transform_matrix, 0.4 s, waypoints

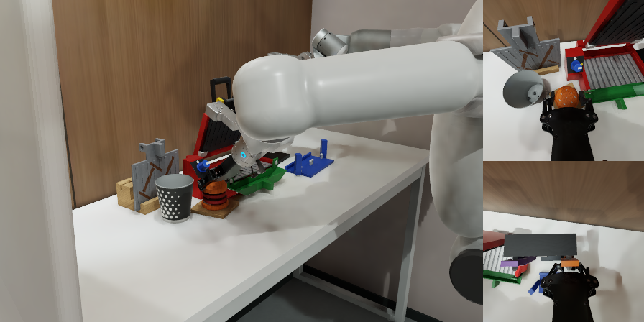R 672 -225 139, 53 10 -84, 17 -98 0, 16. L 563 189 69, 74 -10 -67, -14 -99 0, 61. Camera -152 909 467, 62 -71 -32, -75 -66 0
right matrix: 0.828 0.175 0.533 0.672 0.145 -0.985 0.098 -0.225 0.542 -0.004 -0.840 0.139; gripper: 0.016
left matrix: 0.661 -0.140 0.737 0.563 -0.096 -0.990 -0.102 0.189 0.744 -0.003 -0.668 0.069; gripper: 0.061

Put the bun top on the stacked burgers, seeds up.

right matrix: 0.827 0.177 0.533 0.673 0.148 -0.984 0.096 -0.225 0.542 0.000 -0.840 0.134; gripper: 0.000
left matrix: 0.660 -0.150 0.736 0.563 -0.103 -0.989 -0.109 0.189 0.744 -0.004 -0.668 0.070; gripper: 0.058
